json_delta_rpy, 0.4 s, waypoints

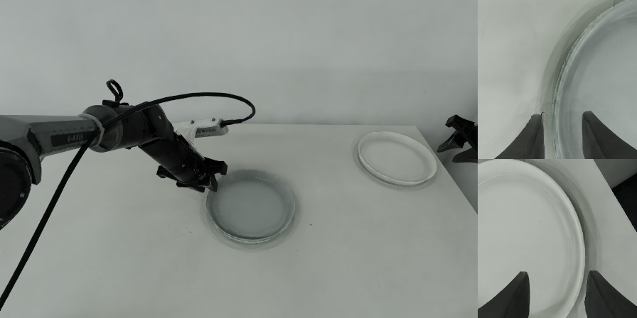R 484 -444 87, 45 15 -88, -47 -80 -37, 32. L 416 88 49, 23 -38 -90, -24 -91 33, 21. Camera 9 33 523, 72 -2 -70, 0 -100 2

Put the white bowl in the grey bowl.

{"right": {"position": {"x": 10.6, "y": -13.0, "z": -39.8}, "rotation": {"roll": 0.4, "pitch": 0.2, "yaw": -0.2}, "grip": 0.37}, "left": {"position": {"x": 3.6, "y": 35.7, "z": 54.8}, "rotation": {"roll": -0.6, "pitch": 0.4, "yaw": 2.9}, "grip": 0.35}}
